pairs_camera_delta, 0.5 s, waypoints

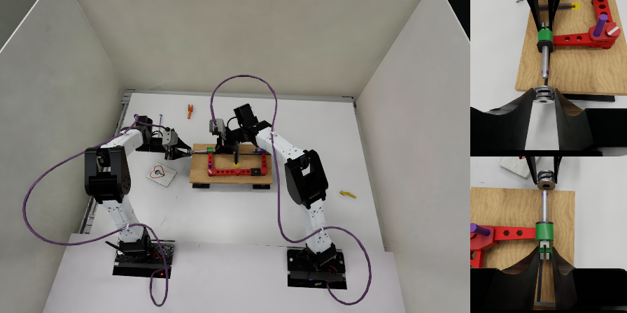R -72 -29 1014, -86 27 42, -4 -88 48, 16. L -187 -23 1015, 96 6 28, 5 93 -37, 28. Camera 984, 0 -47 -88

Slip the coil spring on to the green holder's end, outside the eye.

R: position x=+0 y=-1 z=+0 rotation rx=+0.3 ry=-0.1 rz=+0.1 grip=-12 | L: position x=-4 y=-3 z=-7 rotation rx=-2.6 ry=+1.6 rz=-1.3 grip=-13
